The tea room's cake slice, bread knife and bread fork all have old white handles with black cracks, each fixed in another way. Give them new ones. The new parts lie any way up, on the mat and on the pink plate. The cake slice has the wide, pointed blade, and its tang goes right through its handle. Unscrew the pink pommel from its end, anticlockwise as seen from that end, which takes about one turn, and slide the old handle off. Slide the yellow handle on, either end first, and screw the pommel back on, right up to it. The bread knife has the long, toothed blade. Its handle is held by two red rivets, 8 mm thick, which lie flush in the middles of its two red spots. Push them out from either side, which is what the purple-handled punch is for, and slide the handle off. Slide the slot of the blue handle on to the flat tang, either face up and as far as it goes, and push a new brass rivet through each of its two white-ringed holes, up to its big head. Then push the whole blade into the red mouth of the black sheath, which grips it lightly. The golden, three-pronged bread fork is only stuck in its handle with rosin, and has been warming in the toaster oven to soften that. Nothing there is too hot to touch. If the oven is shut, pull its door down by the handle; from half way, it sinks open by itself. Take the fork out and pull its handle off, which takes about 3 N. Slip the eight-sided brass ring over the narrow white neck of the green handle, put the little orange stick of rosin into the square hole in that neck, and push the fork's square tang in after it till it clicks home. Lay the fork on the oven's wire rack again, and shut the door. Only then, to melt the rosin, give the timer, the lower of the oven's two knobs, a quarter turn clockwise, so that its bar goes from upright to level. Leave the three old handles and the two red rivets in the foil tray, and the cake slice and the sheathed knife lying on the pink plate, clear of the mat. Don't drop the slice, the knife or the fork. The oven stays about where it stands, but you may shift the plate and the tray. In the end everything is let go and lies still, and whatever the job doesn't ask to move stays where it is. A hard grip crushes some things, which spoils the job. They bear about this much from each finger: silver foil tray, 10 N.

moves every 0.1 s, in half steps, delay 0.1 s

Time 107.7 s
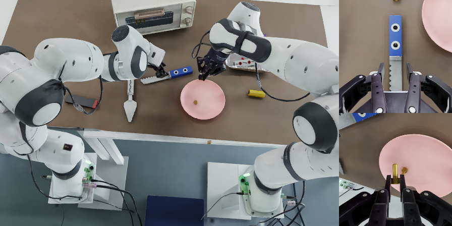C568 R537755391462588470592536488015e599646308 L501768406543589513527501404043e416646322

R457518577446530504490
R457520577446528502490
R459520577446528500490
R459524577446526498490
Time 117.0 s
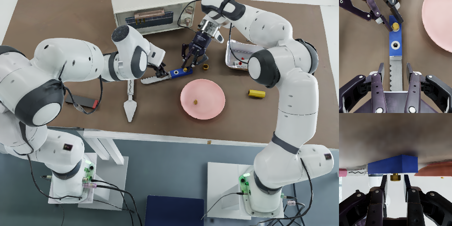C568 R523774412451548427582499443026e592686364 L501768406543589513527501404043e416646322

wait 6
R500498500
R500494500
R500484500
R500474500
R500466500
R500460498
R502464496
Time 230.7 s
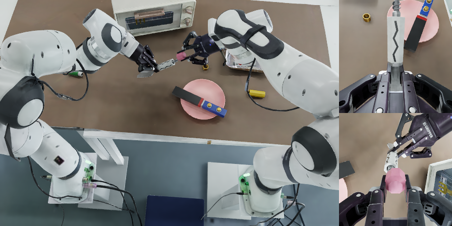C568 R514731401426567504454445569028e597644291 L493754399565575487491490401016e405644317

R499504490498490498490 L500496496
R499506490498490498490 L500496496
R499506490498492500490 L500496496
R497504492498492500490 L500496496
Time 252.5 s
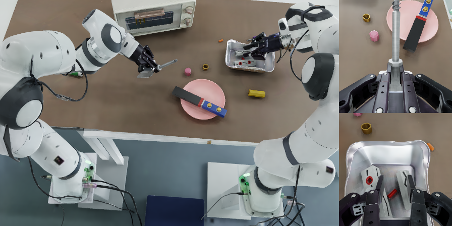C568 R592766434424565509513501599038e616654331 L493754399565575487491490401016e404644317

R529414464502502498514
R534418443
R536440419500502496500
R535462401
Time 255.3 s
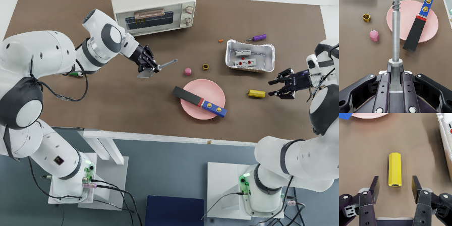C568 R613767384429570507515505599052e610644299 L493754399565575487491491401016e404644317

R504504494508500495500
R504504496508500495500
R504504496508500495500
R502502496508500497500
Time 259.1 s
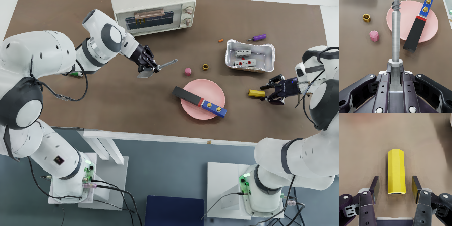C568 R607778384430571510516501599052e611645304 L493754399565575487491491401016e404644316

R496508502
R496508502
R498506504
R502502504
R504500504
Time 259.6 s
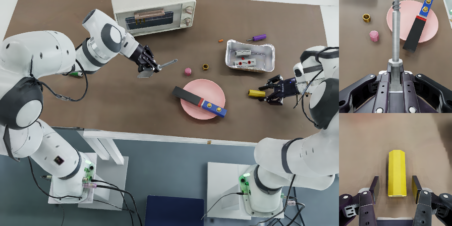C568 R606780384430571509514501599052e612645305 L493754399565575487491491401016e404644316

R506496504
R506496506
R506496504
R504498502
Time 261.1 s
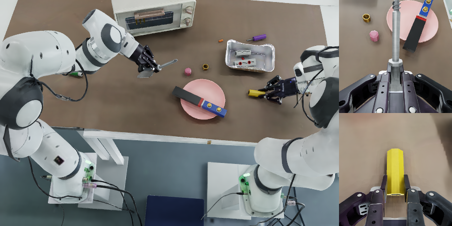C568 R607779384430571510514501599026e612645306 L493754399565575487491491401016e404644316

R500498498500500500474
R500498498500500500474
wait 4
R500492498 L502498500
R500486498
R496466500498500498490
R492444501
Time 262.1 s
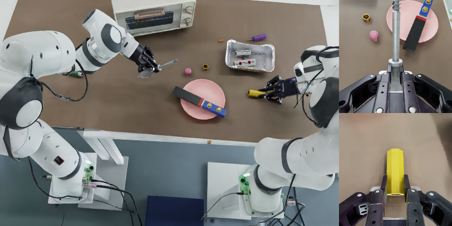C568 R606779384430570509514501599026e611645305 L493754399565575487491491401016e404644316

R474426502489502493490
R458412503481504489490
R456424501483504489490
R444430500479504485490
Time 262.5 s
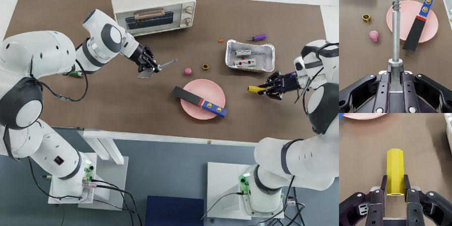C568 R602770386430571505514507599026e608644300 L493754399565575487491490401016e404644316

R434438501475504486490
R426440501471504484490
R418440506471504482490
R416440508470504480490
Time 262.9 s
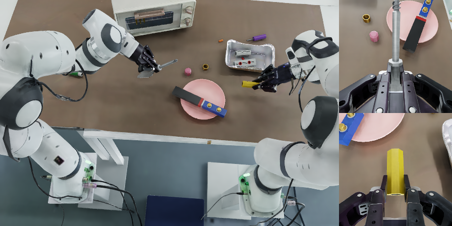C568 R592762387434575497516518597026e604644295 L493754399565575487491491401016e404644316

R416442508470506480490
R438454504477506484490
R440454504477506484490
R438454504475506482490
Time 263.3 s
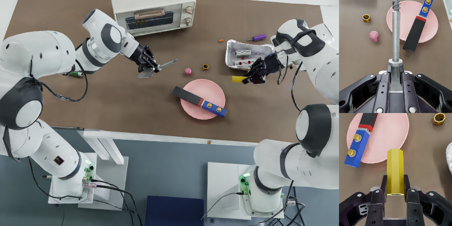C568 R581755389439578488519530594026e601644294 L493754399565575487491491401016e404644316

R428448505472506480490
R440458506479504481490
R437458511479504481490
R435458511476506480490
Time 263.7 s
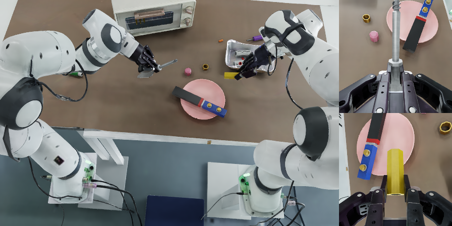C568 R572748390444580480523539589026e600644294 L493754399565575487491491401016e404644316

R427454515472506478490
R439466516479506483490
R435468521477504484490
R433468521475506482490
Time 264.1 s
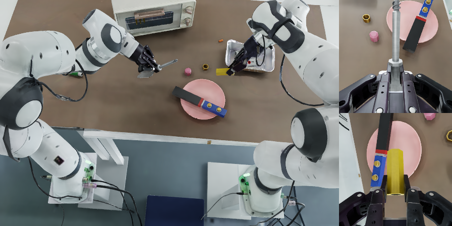C568 R562742391450582472529546584026e599644296 L493754399565575487491491401016e404644316

R423462522472506478490
R435468521479504481490
R429466523479504481490
R427464523476506480490
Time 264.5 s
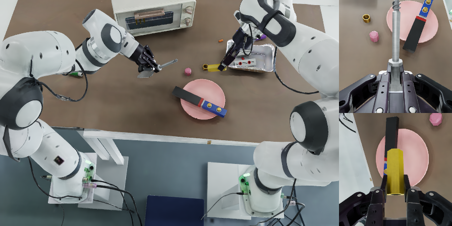C568 R553736392456582464535552578026e599644303 L493753399565575487491491401016e404644316

R420458524474506476490
R433468523479504481490
R427468523480504479490
R425466523478506477490
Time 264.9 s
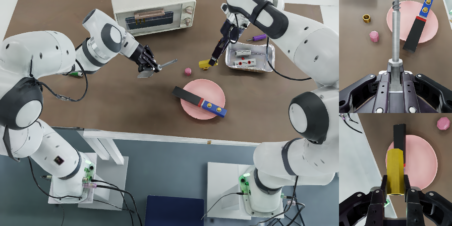C568 R543730394463582456541557571026e600646311 L493753399565575487491491401016e404644316

R420464524478506476490
R433472523483504481490
R437480523487502483490
R443488520487504485490
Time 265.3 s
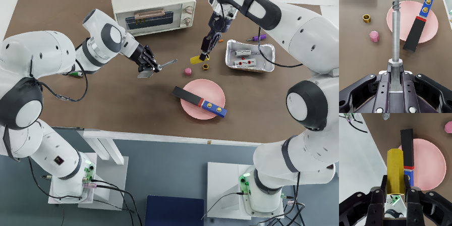C568 R534725395469581450548559565026e600648320 L493753399565575487491491401016e404644316

R445490518489504485490
R447490514491502487490
R457494513493502488490
R463498511495502490490
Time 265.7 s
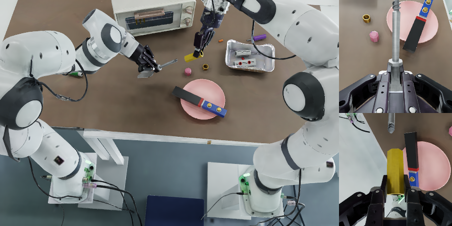C568 R529724397472579446551560561026e599651327 L493753399565575487491491401016e404644316

R467504508497502492490
R466506506497502492490
R466508504497500492490
R466508504499500492490
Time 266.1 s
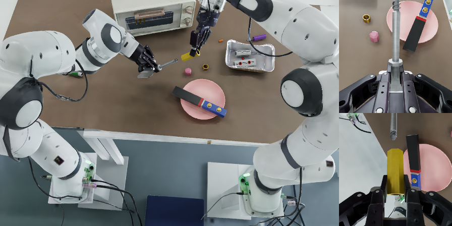C568 R526724397472578445552561560026e599653330 L493753399565575487491491401016e404644316

R468508504499500492490
R472510504499502492490
R476508504500502494490
R480506503502502494490
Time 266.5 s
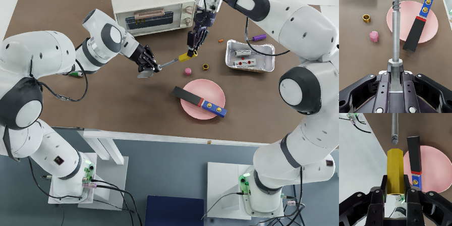C568 R524725397473578444552561560026e598653332 L493753399565575487491491401016e404644316

R482504505502502494490
R482502505502502494490
R482502503502500494490
R482504503502500494490
R482504503
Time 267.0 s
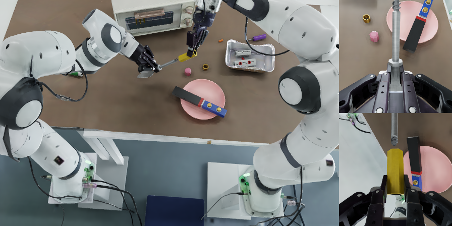C568 R524725398474579444553560560026e598654332 L493753399565575487491491401016e404644316

R488504503
R494502504
R500500504
R502500502
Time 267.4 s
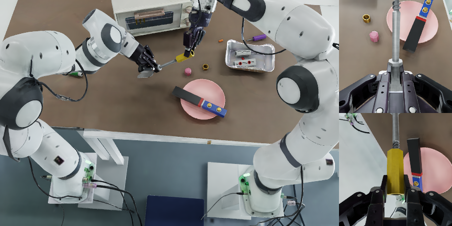C568 R522726398475579444554559560026e597655334 L493753399565575487491491401016e404644316

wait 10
R500502496502502502490
R498504496
R496506496
R494508496
R492508495
R492508495
R492508495
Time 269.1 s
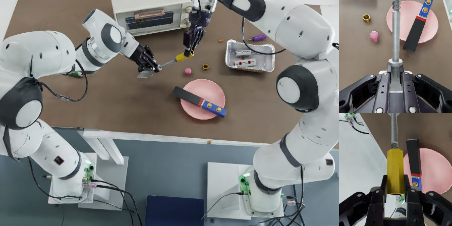C568 R522726398475579444554559560026e597655334 L493753399565575487491491401016e404644316

R492506495
R494506494
R494506494
R494506494
R494504494
R496500494
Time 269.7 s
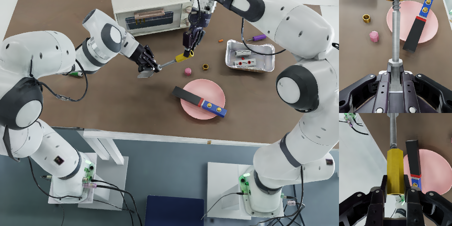C568 R521727398475579445555559560026e597655334 L493753399565575487491491401016e404644316

R498496494
R498494496
R500494498
hold
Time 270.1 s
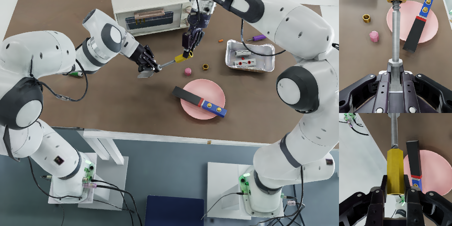C568 R521727398475580445555559560026e597654333 L493754399565575487491490401016e404644316

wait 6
R500502500
hold
R496504500
R496506502
R492506503498502502490
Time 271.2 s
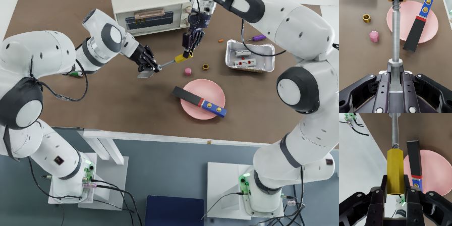C568 R521727398474580445554559560026e597654333 L493754399565575487491490401016e404644316

R490508503494504502490
R488510501486512501490
R486514503478520502490
R482516503468528500490
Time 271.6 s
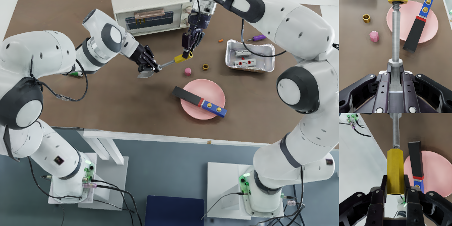C568 R520727397470576443556562554026e597655334 L493754399565575487491490401016e404644317

R478518504462532499490
R476520504456532499490
R472518502454532499490
R476514502456528499490
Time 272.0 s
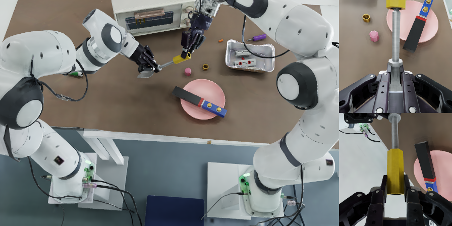C568 R518730398460567437562570535026e598656337 L493754399565575487491490401016e404644317

R482510501458526499490
R488506499468520498490
R490502499474514496490
R494500498484508495490
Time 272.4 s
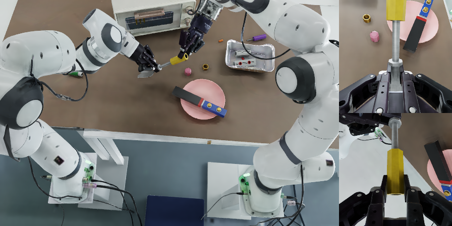C568 R516731398451557433564575517026e600659341 L493754399565575487491491401016e404644317

R494498498488502495490
R496498498490500497490
R496498498492500497490
R496498498492500497490
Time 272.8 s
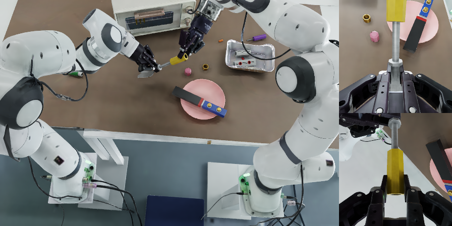C568 R516731398451556433565574514026e600659341 L493754399565575487491491401016e404644317

R496498500492500499490
R496498500494498500490
R496498502
R496498502
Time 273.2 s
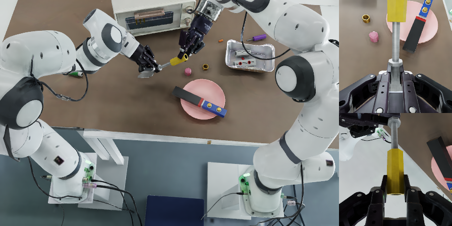C568 R516731397451554431566574512026e600660342 L493754399565575487491490401016e404644317

R494498502
R496498502
hold
hold
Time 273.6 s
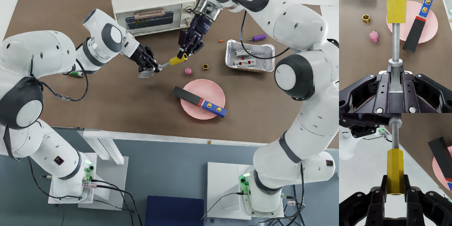C568 R515731398451553431565575511026e600661344 L493754399565575487491490401016e404644317

hold
R496500500
R494504500
R486512499
R476522500
R464532501
R454540501
R462534503
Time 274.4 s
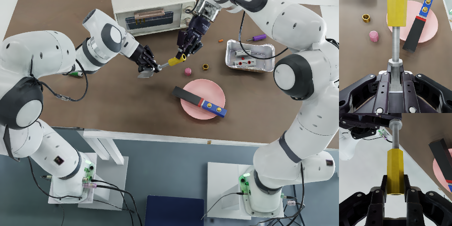C568 R513733397451553431565575511026e599662345 L493754399565575487491490401016e404644317

R464532503
R468530502
R470528502
R476524502
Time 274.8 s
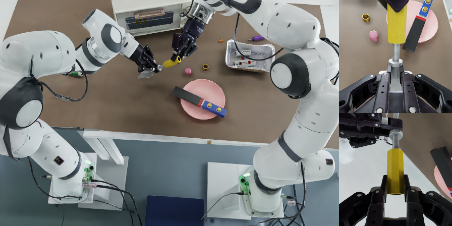C568 R509737397451553430565575511026e598664347 L493754399565575487491490401016e404644317

R478522502
R480520501
R478522502
R478524502
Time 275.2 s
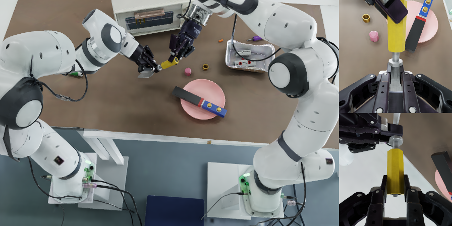C568 R506738398451553430565575511026e597665348 L493754399565575487491490401016e404644316

R480522501
R482520501
R484518501502502498490
R488516501
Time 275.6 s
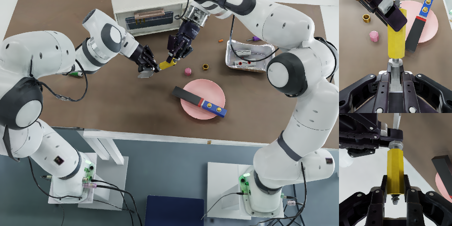C568 R505740398451553430565575511026e596666348 L493754399565575487491490401016e404644316

R490514501
R492512501
R492512501
R492512501
R494510500
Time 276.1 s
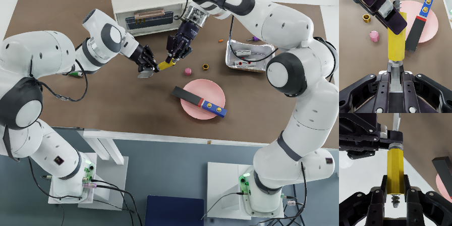C568 R504741398451553431566575511026e596666349 L493754399565575487491491401016e404644316

R496508500
R500506500
R502504500
R502504500
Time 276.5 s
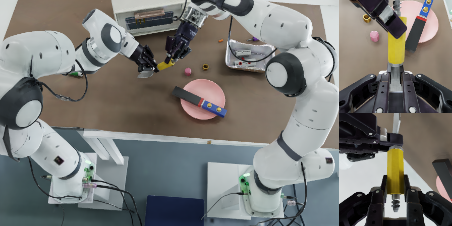C568 R503741398451553431566575511026e596666349 L493754399565575487491491401016e404644316

R502504500
R502504500
R502504500
R502504500
R502504500
R502504500
R502504500
R502504500502500500516
R504502500502500500516
R504502500502500500516
R504500498500500500510
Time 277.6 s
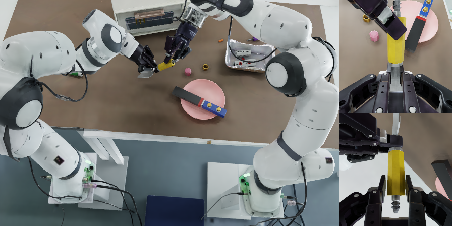C568 R503743398451554432566574511042e595666349 L494754398565575487491491401016e404644316

R506494494
R506492496 L494502504
R506492496 L494502502
R506492496 L494502502
R506492496 L496502502
R506492496 L496502502
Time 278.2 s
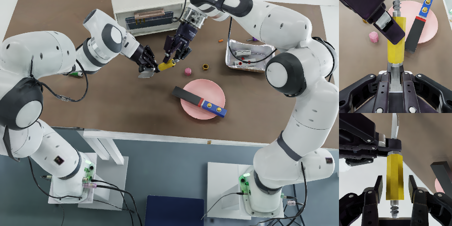C568 R503743398451554432566574511042e595666349 L493753399565575487491491401016e404644316

R506492498
R508490503
R511490509
R520480525500500500508
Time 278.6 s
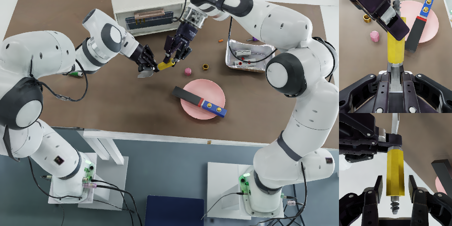C568 R503742398451554431566574511042e596666349 L493753399565575487491491401016e404644316

R527472540500500500508
R534466552502498502507 L494502496496504500490
R536464560506496502500 L486502497494506500490
R530480554513490507500 L460502497484514501490
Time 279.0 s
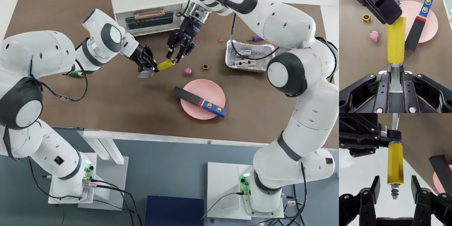C568 R508737402452555432566574513049e597666349 L493753398565574486491489401016e404644317

R523496544521484511500 L436502501478520502490
R514516533527478516500 L412502506472528502490
R510528523529474516500 L401502511470532502490
R503526518525480514500 L421506514478528504490
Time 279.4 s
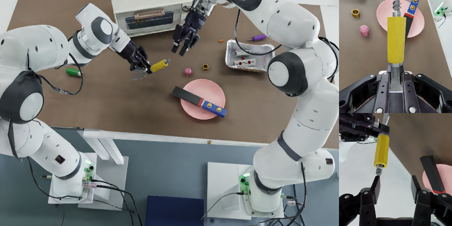C568 R512736406455560434560575528049e597666349 L482752396564570469481475405016e404645320

R501528518529480514500 L427512515478528504490
R499530514533476516500 L430514509478530506490
R503534512539472515500 L440514506480528505490
R507534508541470515500 L451512512486522503490
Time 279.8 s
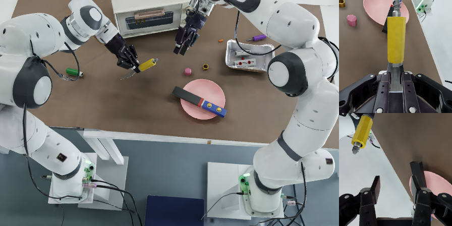C568 R513739408457566438549575545049e597665348 L472752396559565453471463412016e406646327

R508534503541468513500 L469512512494516502490
R510534503541466513500 L480510507498512502490
R510534503541466513500 L488508503500510504490
R510534503539464513500 L488506501502508504490
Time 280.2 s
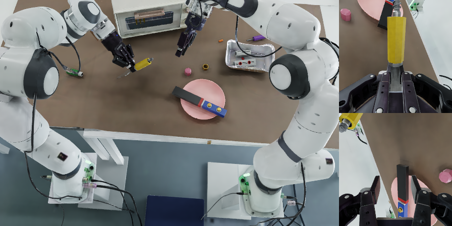C568 R515743409462574444533567567049e597662345 L469753397558563449468460414016e408647332

R512534503539464511500 L488506501502508504490
R512534503539462509500 L490506501502508504490
R512534503537462509500 L492504503502506502490
R512532503537462509500 L496504502
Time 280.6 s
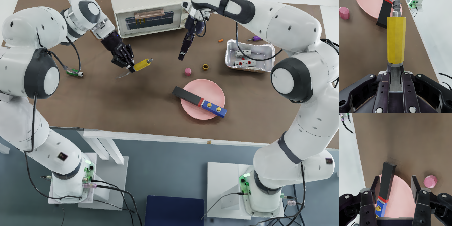C568 R516747409468582452515555582049e596660341 L468753397556564448466460415016e408648332

R512532503537460507500 L498504502
R514532505537460507500 L498504502
R514532505534458506500
R514530505534458506500
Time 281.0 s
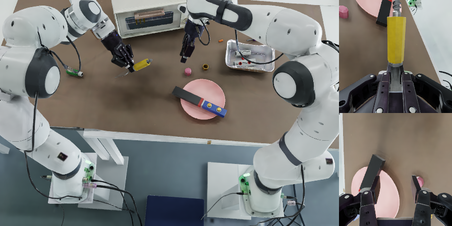C568 R518751410474588460494540591049e596657338 L468753398555565447466460415016e408648333

R514530505534458504500
R512530505532458504500
R512530503532456502500
R512528503532456502500
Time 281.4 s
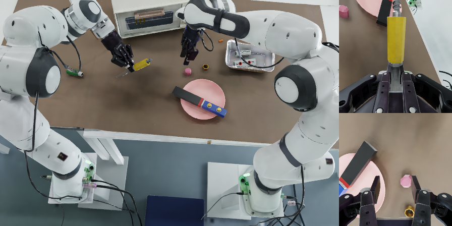C568 R520755410480593468472526593049e596655334 L468753398555565447466460415016e408648333

R512528505530454500500
R512528505530454498500
R512528505530454498500
R510526505530454498500
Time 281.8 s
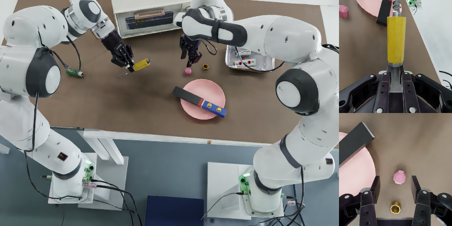C568 R523759411487597477451514586049e595654331 L468753398555565447466460415016e408648333

R510526505528452496500
R510524503528452494500
R508522503526454494500
R504520504522458494500
